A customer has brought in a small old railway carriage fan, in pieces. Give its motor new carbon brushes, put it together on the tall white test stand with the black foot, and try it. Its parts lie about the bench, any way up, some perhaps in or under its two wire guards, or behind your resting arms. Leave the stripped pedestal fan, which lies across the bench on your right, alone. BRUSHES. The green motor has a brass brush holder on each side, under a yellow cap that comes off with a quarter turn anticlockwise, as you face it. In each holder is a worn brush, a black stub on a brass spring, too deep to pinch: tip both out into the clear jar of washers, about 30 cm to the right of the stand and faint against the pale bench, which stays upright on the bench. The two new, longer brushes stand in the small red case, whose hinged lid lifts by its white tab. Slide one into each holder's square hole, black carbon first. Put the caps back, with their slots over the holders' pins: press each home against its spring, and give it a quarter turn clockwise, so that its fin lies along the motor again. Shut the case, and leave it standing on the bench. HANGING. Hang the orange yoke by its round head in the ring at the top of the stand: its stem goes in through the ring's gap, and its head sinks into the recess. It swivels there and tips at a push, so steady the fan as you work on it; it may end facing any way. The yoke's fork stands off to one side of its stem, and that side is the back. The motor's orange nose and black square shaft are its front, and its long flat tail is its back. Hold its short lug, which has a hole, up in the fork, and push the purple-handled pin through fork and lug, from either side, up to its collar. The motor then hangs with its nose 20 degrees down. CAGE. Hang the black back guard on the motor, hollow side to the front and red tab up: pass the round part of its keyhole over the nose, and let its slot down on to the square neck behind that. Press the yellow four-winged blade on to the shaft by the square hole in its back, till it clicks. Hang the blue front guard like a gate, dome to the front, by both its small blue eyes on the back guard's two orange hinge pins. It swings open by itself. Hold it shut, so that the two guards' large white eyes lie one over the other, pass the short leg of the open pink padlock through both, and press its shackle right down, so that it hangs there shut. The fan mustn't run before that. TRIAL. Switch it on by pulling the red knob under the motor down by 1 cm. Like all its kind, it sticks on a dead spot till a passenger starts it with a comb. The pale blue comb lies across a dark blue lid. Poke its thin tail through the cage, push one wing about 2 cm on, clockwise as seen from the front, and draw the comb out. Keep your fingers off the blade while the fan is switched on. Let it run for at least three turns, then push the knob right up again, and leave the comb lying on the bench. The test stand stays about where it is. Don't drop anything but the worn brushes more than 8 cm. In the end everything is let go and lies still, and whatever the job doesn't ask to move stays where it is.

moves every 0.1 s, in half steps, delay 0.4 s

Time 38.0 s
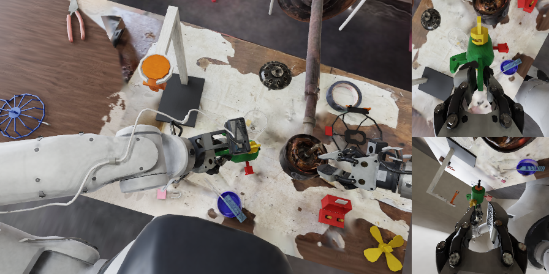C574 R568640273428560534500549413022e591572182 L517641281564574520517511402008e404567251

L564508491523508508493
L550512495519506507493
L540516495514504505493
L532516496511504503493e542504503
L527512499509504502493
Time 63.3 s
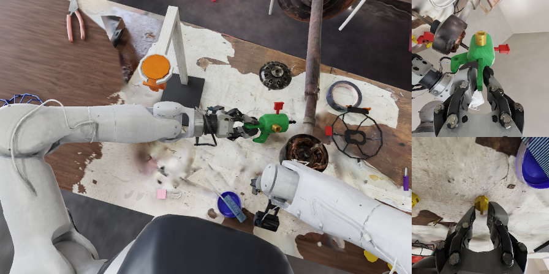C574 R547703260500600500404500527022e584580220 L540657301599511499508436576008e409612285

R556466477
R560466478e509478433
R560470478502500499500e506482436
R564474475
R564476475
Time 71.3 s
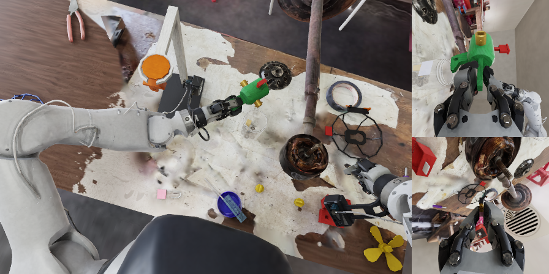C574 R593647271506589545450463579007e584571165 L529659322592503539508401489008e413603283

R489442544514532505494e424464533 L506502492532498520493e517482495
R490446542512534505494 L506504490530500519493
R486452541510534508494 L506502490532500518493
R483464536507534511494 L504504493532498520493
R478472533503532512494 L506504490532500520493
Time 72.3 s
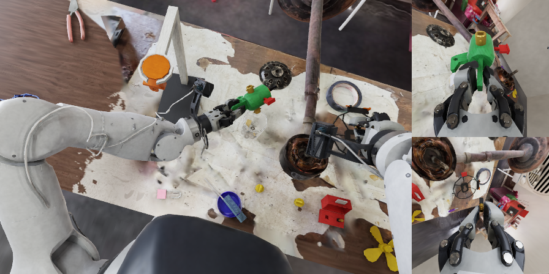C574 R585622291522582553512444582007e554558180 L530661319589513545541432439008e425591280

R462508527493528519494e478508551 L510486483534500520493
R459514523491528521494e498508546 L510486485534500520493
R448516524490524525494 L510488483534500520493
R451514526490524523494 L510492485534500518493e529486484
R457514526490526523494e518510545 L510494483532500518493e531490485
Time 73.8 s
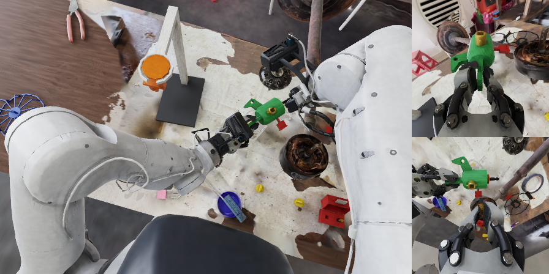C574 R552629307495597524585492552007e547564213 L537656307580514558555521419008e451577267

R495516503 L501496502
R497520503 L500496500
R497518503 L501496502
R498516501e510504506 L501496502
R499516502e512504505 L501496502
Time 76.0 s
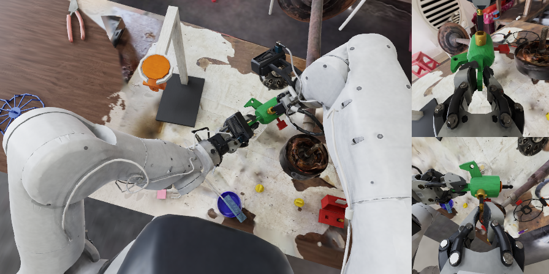C574 R548638308488598518585501553007e551566218 L537656307581513558554522419008e451577266

R499516502
R500512500
R500510500
R501510502
R501510502
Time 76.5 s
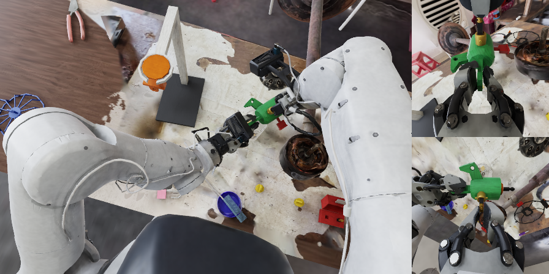C574 R547640309487598518584501554007e551566219 L537656308580513558554522419008e451577266

R501512502
R501514502
R501512502e509502504
R501506502e509502502
R500500500
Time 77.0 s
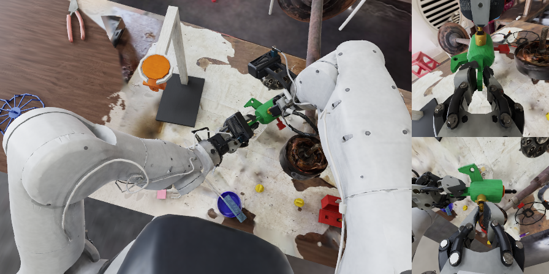C574 R547643309487598518584501554007e550567219 L537656307580513558554522419008e451577266

hold
hold
R500498500499500498514
R500498500499500498514
R500498500500500500511
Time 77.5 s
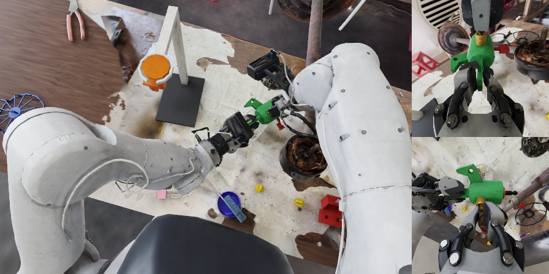C574 R547645309487598518584501554007e551567220 L537656307580513558554522419008e451577266

hold
hold
hold
hold
R503470495
R505442488
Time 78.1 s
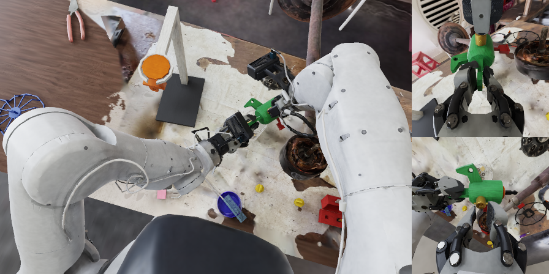C574 R547645309488598518584501554020e551567220 L537656307580513558554522419008e451577266

R511438480502494499500
R517454471501490498500
R526488456499488496500
R531512444497484495500
R535522437495484495500
R533528439495486495500e541490458
R533534444497488497500e549494460
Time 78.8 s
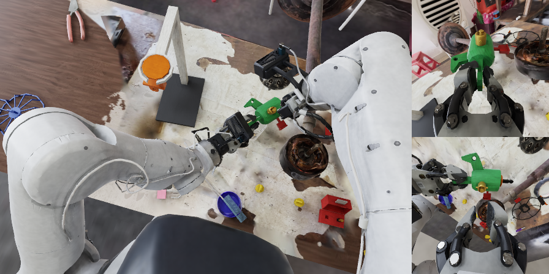C574 R550635304488598516581500558020e554565214 L537656307580513558554522419008e451577266

R523536446498486499500
R513520463498490499500
R517520464498490499500e539504475
R527528453497488497500e553506467
R526536443496486499500
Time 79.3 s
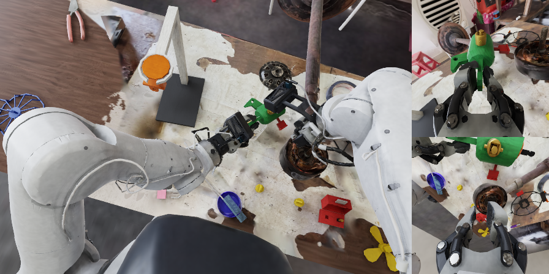C574 R559642289491599511573499569020e561562204 L537656307580513558554522419008e451577266

R512520466498490499500
R517516462498490499500
R528520449497486497500e556516460
R533524437495486497500e568524453
R513514463498490501500
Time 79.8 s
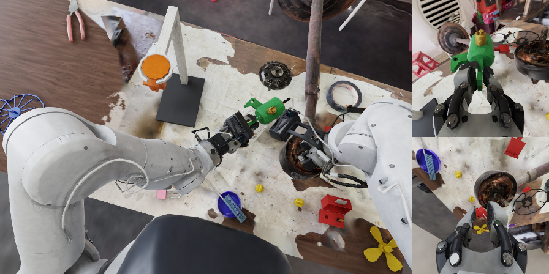C574 R564649278493600507565499576020e570563197 L537656307580513558554522419008e451577266

R512522468498490499500
R522538459497488497500
R524546450495488497500e558534470
R518554458496490499500e563540479
R511564470498492501500
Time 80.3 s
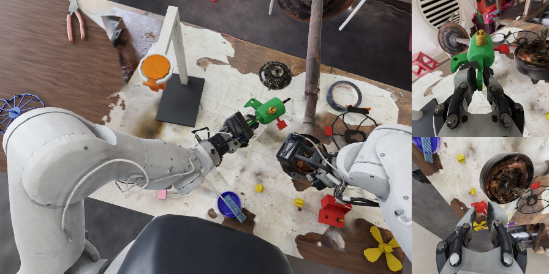C574 R570654267496600504556499583020e581566189 L537656307580513558554522419008e451577266

R509570473498492501500
R505544480
R503544481496498501500
R509558481498496499500
R507568473496494501500e538538504
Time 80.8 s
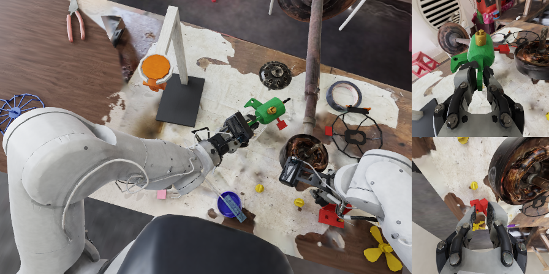C574 R576667258499600502548499588020e592573185 L537656307580513558554522419008e451577266

R503546481e529530501
R500538484
R505536486498498501500
R502536485
R501530489498498501500
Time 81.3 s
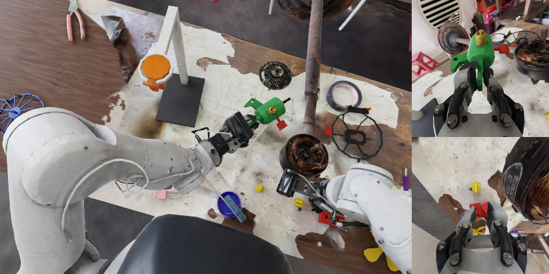C574 R578680253500600500544500590020e599580185 L537656307580513558554522419008e451577266

R502524491
R502520491
R500518492
R500516494500498500500
R500516494
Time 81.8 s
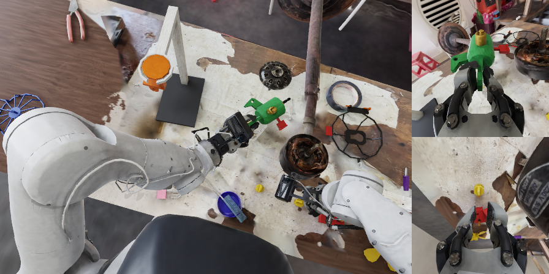C574 R579688251500600499542501591020e602584186 L537656307580513558554522419008e451577266

R500518492
R500512494
R499506496
hold
hold
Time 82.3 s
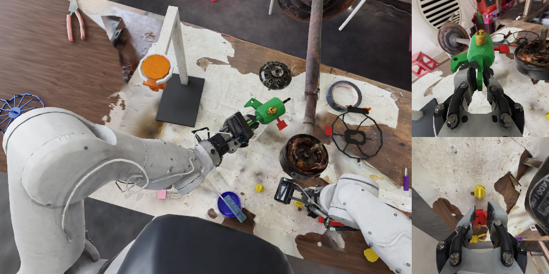C574 R580692250500600500541500591020e604586187 L537656307580513558554522419008e451577266

hold
R499520498
R501534498498500501500
R498536494
R499528498
R500520500
R500516500
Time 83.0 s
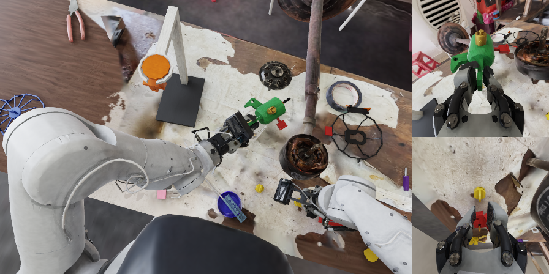C574 R580695249500600500541500591020e605587188 L537656307580513558554522419008e451577266

R500516500
R501514502
R499514502
R499514502
R500508500500500500480
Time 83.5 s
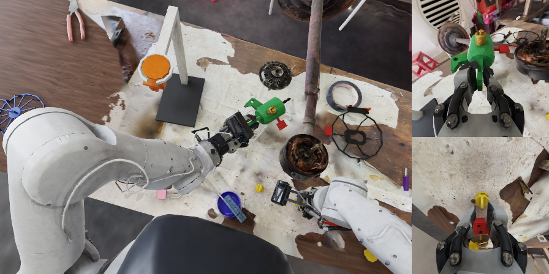C574 R580701248500600498541502591020e606590191 L537656307580513558554522419008e451577266

R501502502500500500480
R501500502500500500492
hold
hold
hold
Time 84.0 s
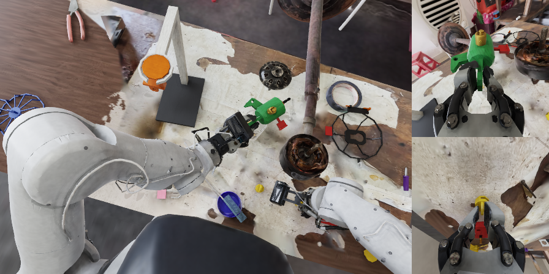C574 R580704249500600498541502591007e607591193 L537656307580513558554522419008e451577266

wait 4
R500480500 L499504496512508505493
R500460500 L497510490524516512493
R499446504502504499497 L494516491527518518493
R495444503504508501497 L494514493527520518493
R491438513509510502497 L495510495524516514493
R487432522509514504497 L493508498520512513493e504502499
R486430526509514504497 L497508495518512512493e499502502
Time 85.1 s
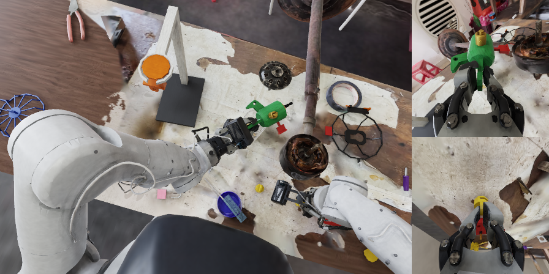C574 R579699249499600498542502591005e606589190 L537657306584512552546534418008e454577265

R495456520508508500497 L495504503510506506493
R493456519509508502497 L495504505
R486440518507514504497 L498504501
R486428526511514503497
R494452518509508502497e495496481 Le487504512
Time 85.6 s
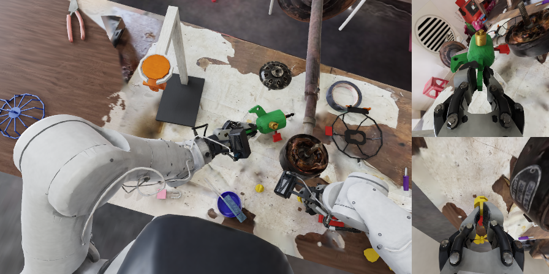C574 R576684253495600504551499586005e602583183 L537658303590513542529554421008e457576263

R491456521509510504497e496498485 Le485504512
R481444528510516508497 L497502503
R480432534512518505497
R491458521507510502497
R486464526509512504497
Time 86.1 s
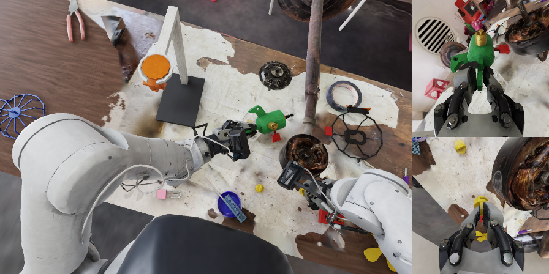C574 R573672257492599511560496580005e599580179 L537659303590513541528555421008e456577264

R477456537510518508497
R476452542512518507497
R477448537512518507497
R476442533513518509497
R476436535512518507497 Le490504509
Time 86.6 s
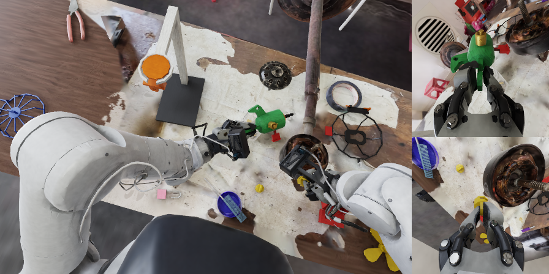C574 R568660264488597520571495570005e596577177 L537659304590513542529555421008e455577264

R487458522507510504497 Le490504509
R483468529510512506497e494494508
R473466545511520510497
R470468543511518510497
R469476548511518510497
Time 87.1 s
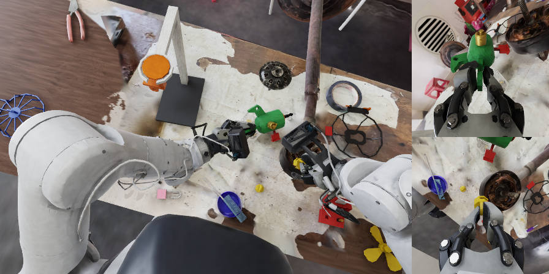C574 R562647273485594531582494557005e592573178 L537659304590513542529555421008e454577265

R466480552511520511497
R471484545511516510497
R477500537506510507497
R482510532503506505497
R484514527501504504497
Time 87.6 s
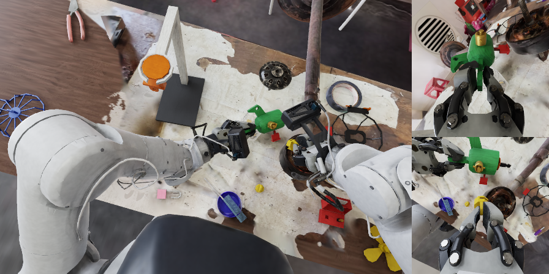C574 R556639285483588543591498541005e589571182 L537659304590513542529555421008e454577265

R487510522501504502497
R493506512
R496508507
R496510507
R496510507
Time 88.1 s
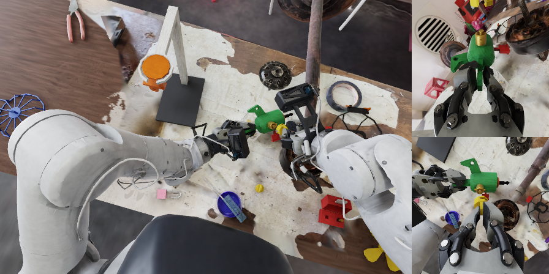C574 R551640294482585549594501533005e586569189 L537659304590513542529554421008e454577265

R496510507
R498510507
R497510505
R497506505
R499502502
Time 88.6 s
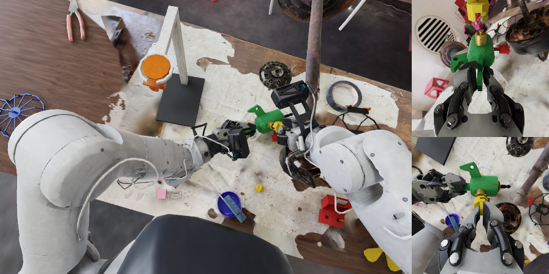C574 R550642296482585549594501533005e585569192 L537659304590513542529554421008e454577265

hold
hold
hold
R499502496501502502497
R500504494
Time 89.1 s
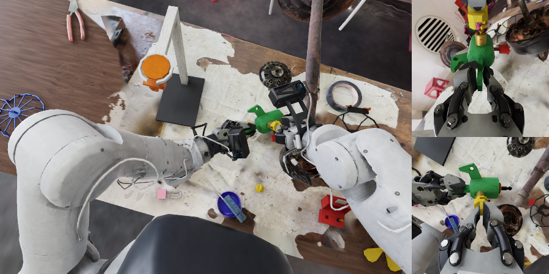C574 R549644297482585549594501533005e585569194 L537659304590513542529554421008e454577265

R499510496
R499512504
R499514504
R499512502
R501508502
R501508502
R499510504
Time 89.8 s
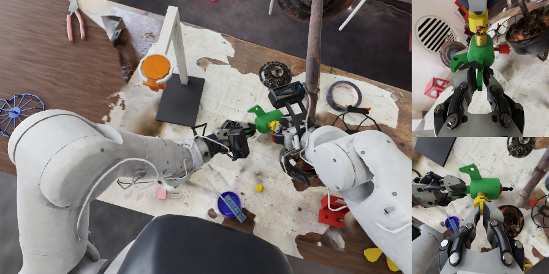C574 R549645298481585550595502532005e585570194 L537659304590513542529554421008e454577265

R498514507
R499510504
R499510504
R498510507
R499510504
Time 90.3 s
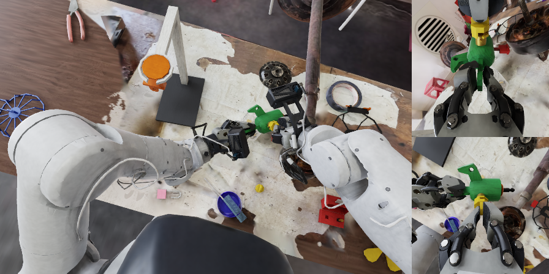C574 R548648299481585549595502532005e585570196 L537659304590513542529555421008e454577265

R501504502
hold
hold
hold
R500500500490540523497
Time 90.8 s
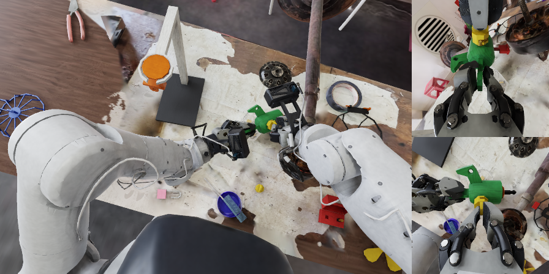C574 R548650300481585549595502532005e585570198 L537659304590513542529554421008e454577266

R500500500482578548497
R500500500483588554497
R500500500483588552497
R500500500481588553497
R500500500481588553497
R500500500483588552497
R500500500483590554497
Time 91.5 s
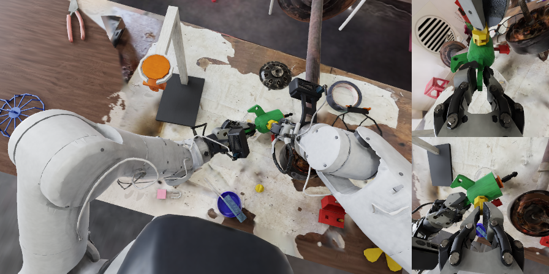C574 R548650300481585550591534476005e588572198 L537659304590513542529554421008e454577266

R504500499488556534517
R504500499495524512517e482486496
R504500499498506501512e489492499
hold
hold
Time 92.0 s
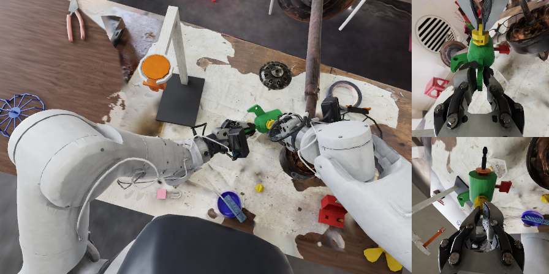C574 R548650300480584551529554421006e590573198 L536659304590513542529555421008e454577266

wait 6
R504476484
R511450470
R522464465498504501500
R531494463494506502500 L499502502
R542514456490510501500e494492460
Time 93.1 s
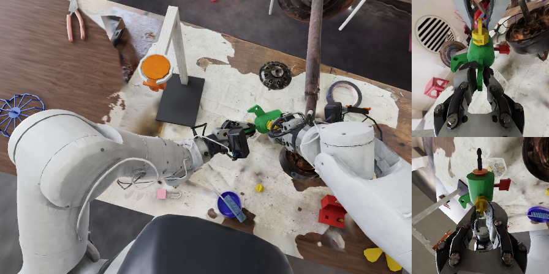C574 R549649299482584550522553418020e588572197 L537659304590513542529554421008e454577266

R547516452490512501500e487488458
R549516450489512499500
R529510468492506500500
R527512470492506500500
R539518459490510501500e485490473
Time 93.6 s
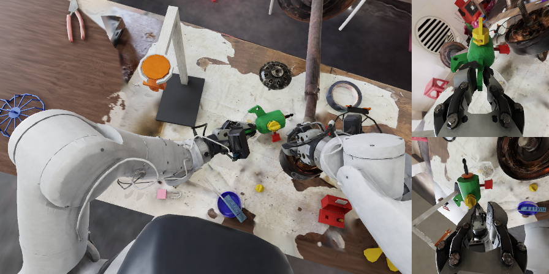C574 R557647289485587546517548414020e588571187 L537659303590513542529554421008e454577266

R547524452490512501500e479488468
R532514471493508498500
R527516470492506500500
R537524459490508501500
R543530453488512501500e483490482
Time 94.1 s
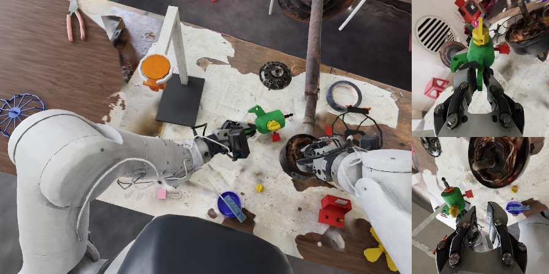C574 R567651278489591539509540409020e587570180 L537659304590513542529554421008e454577265

R525518470494508500500e469482492
R530518471493506498500
R537528461489508499500
R541534454488512501500e484492496
R525520470494506500500e472484503
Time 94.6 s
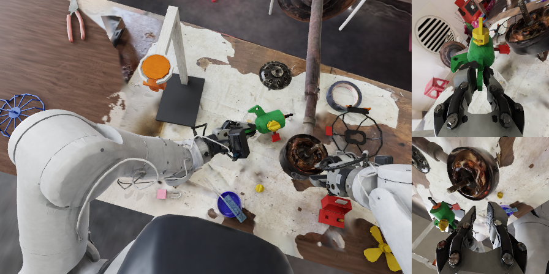C574 R577657269492595532502532405020e584569176 L537659304590513542529554421008e454577265

R528522472493506498500
R535532462490508501500
R540540454488510501500
R524526473494508502500e476486517
R524526473494506500500e469480525
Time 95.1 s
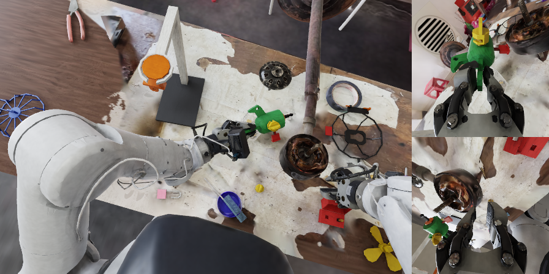C574 R585663260495597525495525403020e580566175 L537659304590513542529554421008e454577265

R537536459487508497500
R538546455488510501500
R522530473492506502500
R522530473492506502500e489492530
R532538467492508500500e489492538
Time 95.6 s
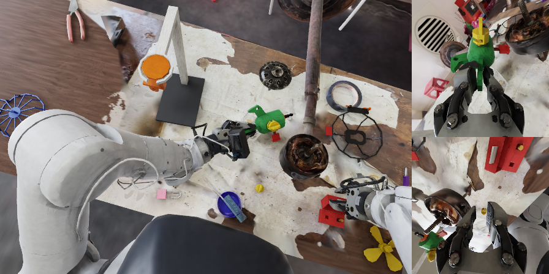C574 R594671251498598518488517402020e578565177 L537659304590513542529554421008e454577265

R541542458489510499500
R524530473492506500500
R518526481494504500500
R518526483496504499500e501502527
R518524481496504501500e499500529
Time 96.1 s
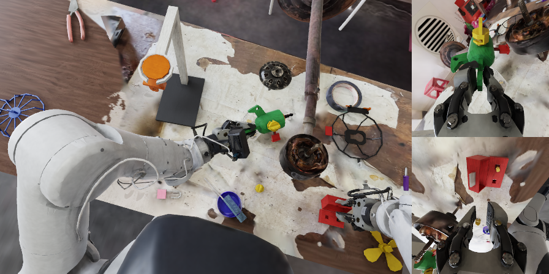C574 R603680242499600510481509402020e578565183 L537659304590513542529554421008e454577265

R514518482494504502500
R511516489
R508512492498502501500
R506512492
R507512494498502501500
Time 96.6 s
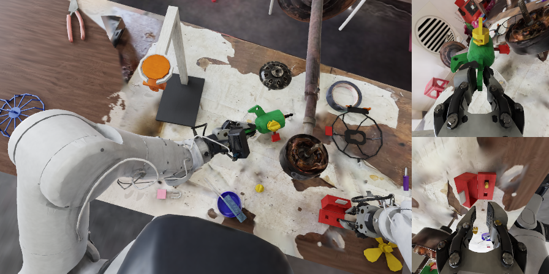C574 R608686237499600505476505403020e580565187 L537659304590513542529554421008e454577265

R507512494e499502519
R507510494498502501500e497500519
R503506495
hold
hold
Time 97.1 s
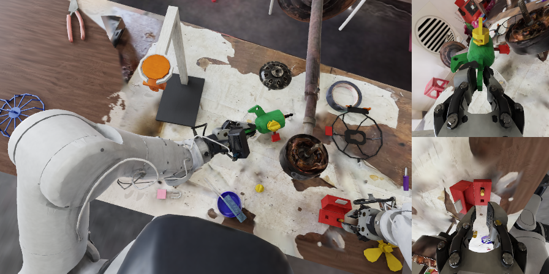C574 R610689234499600503474503403020e581566189 L537659304590513542529554421008e454577265

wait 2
R499518502
R499532502498498501500
R496536499
R494528502
R496522501
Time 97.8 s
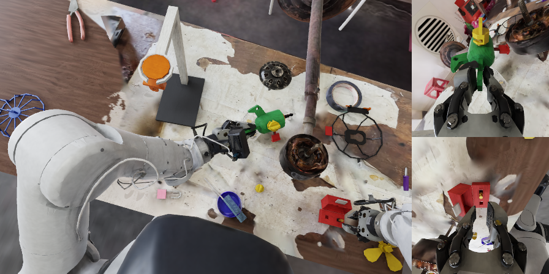C574 R611691234500600502473502404020e581567192 L537659304590513542529554421008e454577265

R496518501
R496518501
R497516503
R499516502
R499516502
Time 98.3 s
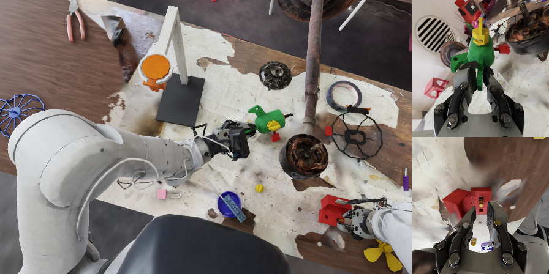C574 R611697234500600501474501403020e585569196 L537659304590513542529554421008e454577265

R498510501501498502481
R498504501501498502481
R499500502500500500492
R498500501500500500494
R498500501500498500494
